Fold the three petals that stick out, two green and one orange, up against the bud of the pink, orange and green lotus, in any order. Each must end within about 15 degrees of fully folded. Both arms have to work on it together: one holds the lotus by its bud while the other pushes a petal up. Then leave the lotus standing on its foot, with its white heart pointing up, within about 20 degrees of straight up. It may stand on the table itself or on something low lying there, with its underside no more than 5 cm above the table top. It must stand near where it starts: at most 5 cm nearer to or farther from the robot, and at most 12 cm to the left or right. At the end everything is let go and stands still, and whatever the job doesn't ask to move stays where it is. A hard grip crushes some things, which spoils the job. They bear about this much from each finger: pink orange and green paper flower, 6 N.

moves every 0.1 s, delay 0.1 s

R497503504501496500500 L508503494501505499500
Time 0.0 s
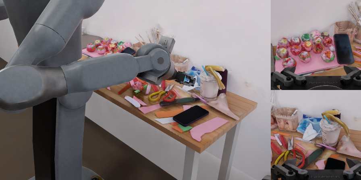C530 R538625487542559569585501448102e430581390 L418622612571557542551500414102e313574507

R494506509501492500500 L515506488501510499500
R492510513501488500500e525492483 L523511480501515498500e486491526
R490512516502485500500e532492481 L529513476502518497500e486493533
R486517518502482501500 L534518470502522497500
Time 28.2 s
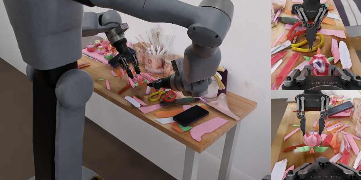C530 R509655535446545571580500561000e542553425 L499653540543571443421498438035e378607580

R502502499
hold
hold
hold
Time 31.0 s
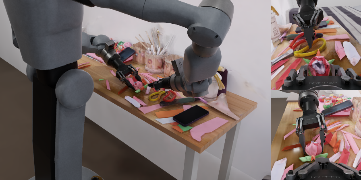C530 R509655535446545571580500560000e542553425 L500662539563540433423519439047e368611569

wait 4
L500500500500500500495
L500500500500500500495
L500500500500500500495
L500500500500500500495
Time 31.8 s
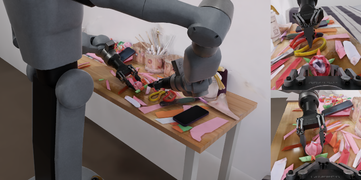C530 R509655535446545571580500560000e542553425 L501662540563540433423519439043e368611569

L500500500500500500495
L500500500500500500495
L500500500500500500495
L500500500500500500495
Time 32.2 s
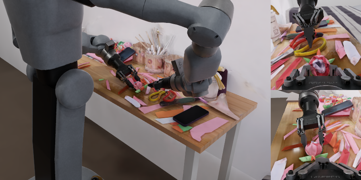C530 R509655535446545571580500560000e542553425 L501662540563540433423519439037e368611569

L500500500500500500495
hold
hold
hold
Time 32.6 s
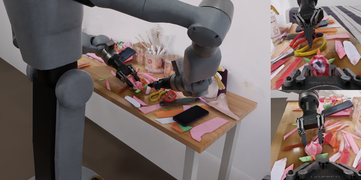C530 R509655535446545571580500560000e542553425 L501662540563540433423519439035e368611569

hold
L500493500501500502500
L500487500
L500480500503501507500
L498481500504500512500
L500479500506500513500
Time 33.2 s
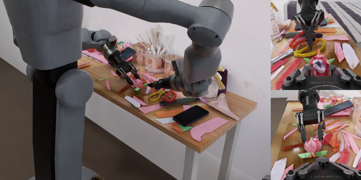C530 R509655535446545571580500560000e542553425 L501656540558549435422512439035e369610572

L497486498506501515500
L497491498506501513500
L498496498505500510500
L498499497502500506500
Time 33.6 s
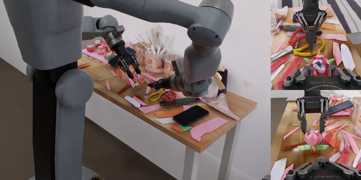C530 R509655535446545571580500560000e542553425 L499654540547565440420501439035e374608577

L500498498
hold
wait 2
R498501507
R497503512
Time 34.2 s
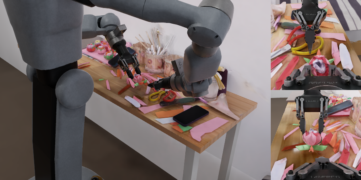C530 R509656536447546571580500560000e542553425 L499653539546566440420500440035e376608578

R495503514
R497502511
R498501509
R496495508
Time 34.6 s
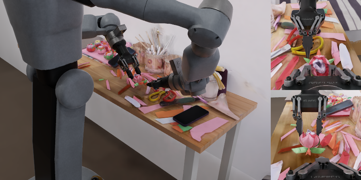C530 R508657540446546571580500561000e542554428 L499653539546566440420500440035e376608578

R494490507
R495491505e498501495
R498495502e498503496
R498498500
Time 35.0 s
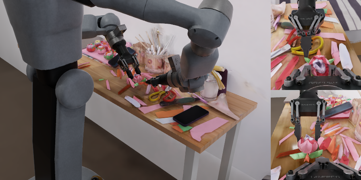C530 R507655542447545571580500560000e542554427 L499653539546566440420500440035e376608578

hold
hold
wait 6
R497496502
R494491503
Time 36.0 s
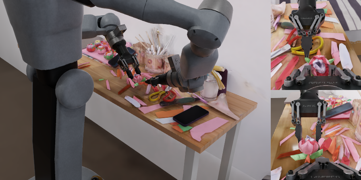C530 R506654541446546571580500560000e542554427 L499653539546566440420500440035e376608578

R494488504
R495489504
R497492503
R498493503
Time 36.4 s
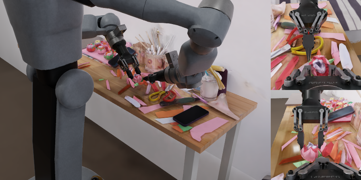C530 R504650543446545571580500560000e542553426 L499653539546566440420500440035e376608578

R500498501
R501501500
R506506496
R510510492
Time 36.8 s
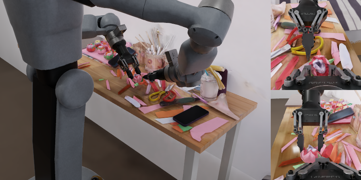C530 R504650543446545571579500561000e542553425 L499653539546566440420500440035e376608578

R510513484
R506515478
R497511477
R490506480
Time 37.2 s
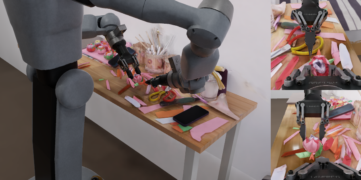C530 R506654535446546571580499561000e541553423 L499653539546566440420500440035e376608578

R488494493e494501487
R491488503e495500490
R493483511
R492483511
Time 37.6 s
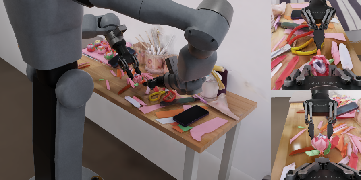C530 R502651535446546571580500561000e539553419 L499653539546566440420500440035e376608578

R495487508
R498491505
R501497502
R502501500
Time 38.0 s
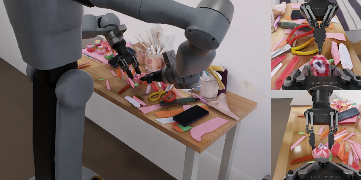C530 R500648536446545571579500561000e539552418 L499653539546566440420500440035e376608578

R504506494
R504509487
R498517484
R492522485
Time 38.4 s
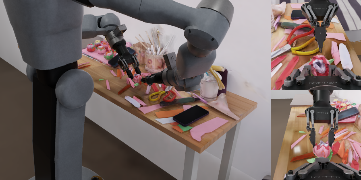C530 R501651533446545571580499561000e539552418 L499653539546566440420500440035e376608578

R485519492
R482514500
R486500506
R491490508e497502496
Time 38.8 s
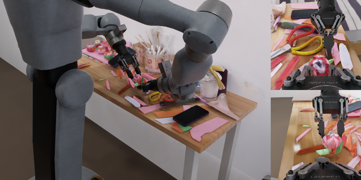C530 R495656532446546571580500561000e538554418 L499653539546566440420500440035e376608578

R497484511e497500495
R500482513
R500487509
R500490506
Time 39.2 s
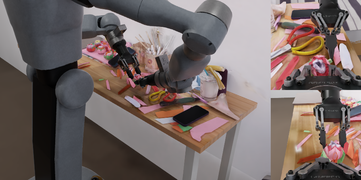C530 R494650536446545571579500561000e538554417 L499653539546566440420500440035e376608578

R501494499
R502495494
R504497491
R505497491
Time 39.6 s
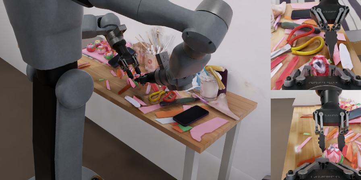C530 R495648534446545571580500560000e537553415 L499653539546566440420500440035e376608578

R505498492
R505499493
R504499494
R504499495
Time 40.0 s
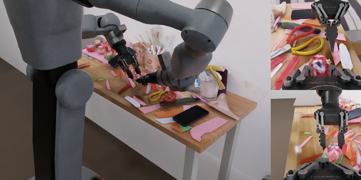C530 R496648531446545571580500561000e536551413 L499653539546566440420500440035e376608578

R504499495
R504499495
R503500496
R502500499
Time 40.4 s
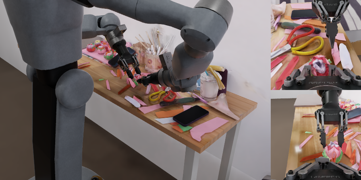C530 R497647529446545571580500561000e536550412 L499653539546566440420500440035e376608579

hold
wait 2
R509499489 L499503501506505503500
R516498479 L498506503512510507500
R522498475499501500540 L501507504514511507500
